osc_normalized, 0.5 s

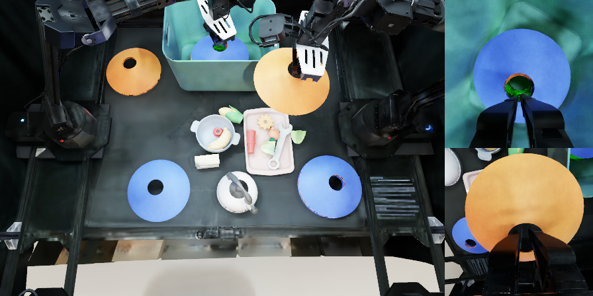R 42 -164 271, 1 11 -99, 99 -11 0, 7. L 240 22 140, 5 -8 -100, -88 -48 -1, 0. Camera -318 18 814, 31 -1 -95, -1 -100 1

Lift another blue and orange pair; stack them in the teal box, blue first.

[0.068, 0.048, 0.001, 0.001, 0.000, -0.032, -0.41, -0.021, 0.240, 0.265, -0.010, -0.005, 0.056, 1.00]
